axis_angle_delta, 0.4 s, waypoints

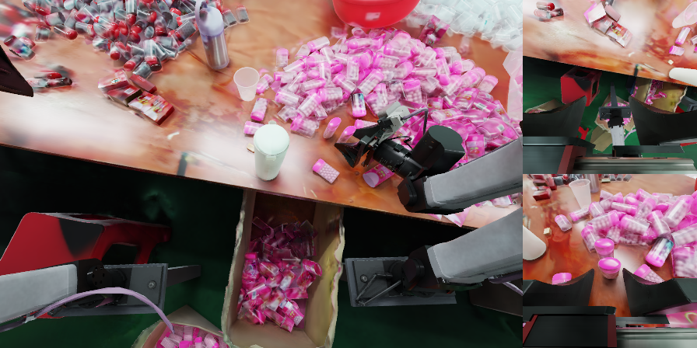R 337 -237 33, 75 62 -24, 63 -77 -3, 58. L 276 356 310, 48 -2 -88, -3 -100 1, 87. Camera 52 1 558, 34 -2 -94, -3 -100 1

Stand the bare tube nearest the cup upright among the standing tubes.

right position: 2.4 -0.5 7.4; rotation: -0.27 0.12 -0.96 14.5; gripper: 5.8
left position: 0.0 0.0 0.0; rotation: -0.10 -0.88 -0.46 0.1
